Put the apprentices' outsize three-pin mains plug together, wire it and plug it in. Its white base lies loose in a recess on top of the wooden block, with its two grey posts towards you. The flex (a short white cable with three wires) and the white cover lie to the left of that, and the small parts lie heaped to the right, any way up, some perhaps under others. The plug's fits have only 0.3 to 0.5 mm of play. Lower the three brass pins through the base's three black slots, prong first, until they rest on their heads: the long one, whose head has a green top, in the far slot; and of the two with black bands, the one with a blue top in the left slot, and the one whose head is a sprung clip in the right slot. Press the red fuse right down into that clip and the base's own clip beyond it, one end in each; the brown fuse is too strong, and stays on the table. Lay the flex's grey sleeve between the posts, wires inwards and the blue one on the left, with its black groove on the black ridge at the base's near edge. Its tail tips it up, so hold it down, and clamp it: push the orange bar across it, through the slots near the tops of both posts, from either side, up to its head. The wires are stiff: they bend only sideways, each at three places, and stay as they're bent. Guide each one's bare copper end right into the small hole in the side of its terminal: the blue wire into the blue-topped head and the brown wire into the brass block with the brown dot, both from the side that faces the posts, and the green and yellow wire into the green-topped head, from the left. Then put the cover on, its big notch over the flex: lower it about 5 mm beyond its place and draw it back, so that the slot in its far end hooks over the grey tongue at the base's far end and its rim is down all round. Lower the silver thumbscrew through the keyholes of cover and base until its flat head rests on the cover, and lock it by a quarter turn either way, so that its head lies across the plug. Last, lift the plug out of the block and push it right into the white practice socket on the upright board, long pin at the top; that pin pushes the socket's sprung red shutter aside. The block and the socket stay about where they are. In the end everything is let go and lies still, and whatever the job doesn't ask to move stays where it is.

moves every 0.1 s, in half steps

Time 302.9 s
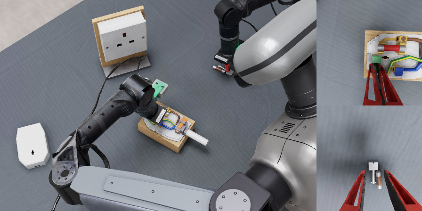C560 R559776442517598487440499420031 L493766390512597522586502448005

L500500502500500500514
L500500502500500500507
hold
L496500496
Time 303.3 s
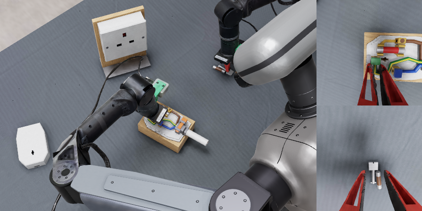C560 R559776442517598487440499420031 L494766391512597522585501448012

L496500496
L496500496
hold
L495488492
L492476485
L490452485500498500540
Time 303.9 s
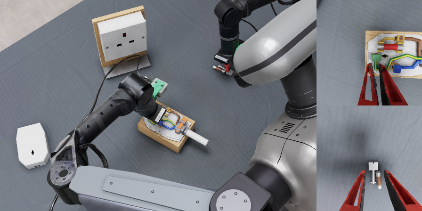C560 R559776442517598487440499420031 L493763390512597522586501448018

L493438489500500500540
L496456496500500502540
L498484498500500502540
L504502496498500498540
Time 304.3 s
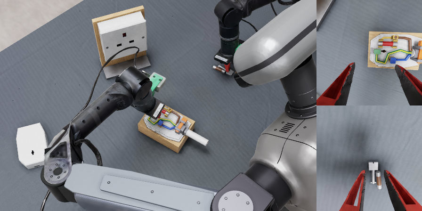C560 R559776442517598487440499420031 L491756389511597523586502449079

L506504495500500498527
L504502498500500500512
L502504496
L502502498
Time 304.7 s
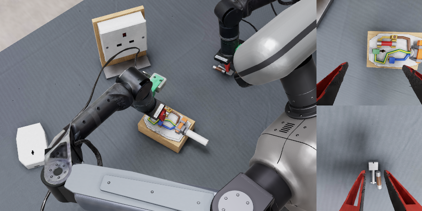C560 R559776442517598487440499420031 L492756389512597523586502448098

hold
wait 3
L494502503498498500500
L479504506498494500500
L455510514496488498500
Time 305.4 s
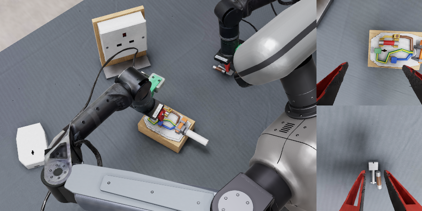C560 R559776442517598487440499420031 L490757389511597522587502450098

L430516519494482499500
L407520519494476501500
L393524517494470501500
L376526510492466499500
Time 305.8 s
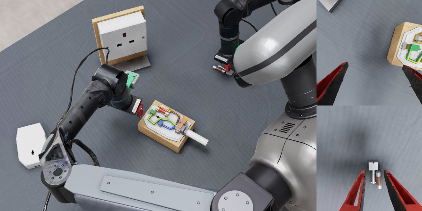C560 R559776442517598487440499420031 L471761393507598519594500465098

L363526499492464499500
L354524490494460499500
L353524478494460499500
L352522464496460498500
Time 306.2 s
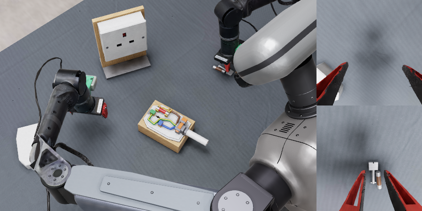C560 R559776442517598487440499420031 L443766390503599516599498490098

L357518456496460500500
L364514445496460500500
L378512442498464500500
L392510440500466500500
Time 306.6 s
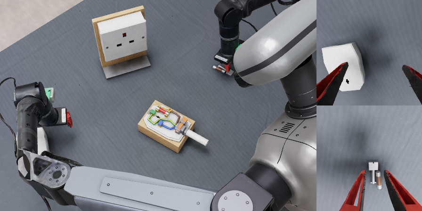C560 R559776442517598487440499420031 L418769380499599514599499515098

L408506441500470500500
L427504449500476500500
L448502461500482502500
L470502479500488502500
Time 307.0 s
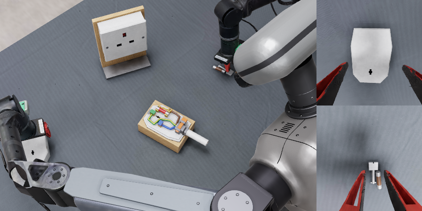C560 R559776442517598487440499420031 L405769370496599513596500529098

L487500491
L496500498
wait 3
R500502500
R500504500
R500506498
R500506500
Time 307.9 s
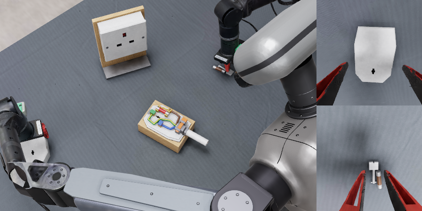C560 R559776442517598487440500420031 L404769370496599513595500530098

R500508498
R500508498
R500510498
R500510498
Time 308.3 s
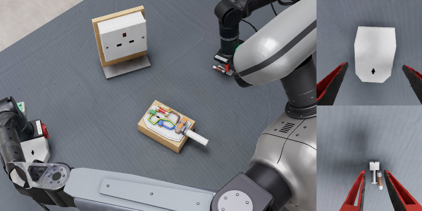C560 R559777443517598487440500420031 L404769370496599513595500530098

R500508496
R500508496
R500508496
R500508496500498500500
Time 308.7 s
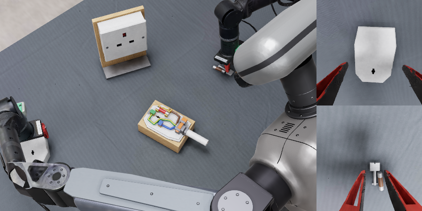C560 R559778443517598487440500420031 L404769370496599513595500530098

R500510496
R500510496
R502510496
R500508496
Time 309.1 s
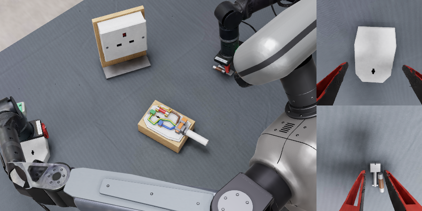C560 R559779443517598488440500420031 L404769370496599513595500530098

R499508494
R500508496
R499508494
R500510496
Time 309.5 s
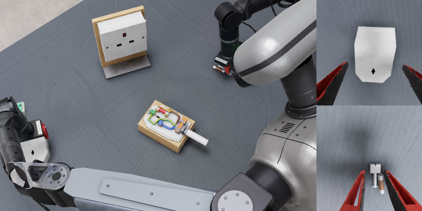C560 R559780443517598488440500420031 L404769370496599513595500530098

R500510496
R500508496
R499508494
R500508496
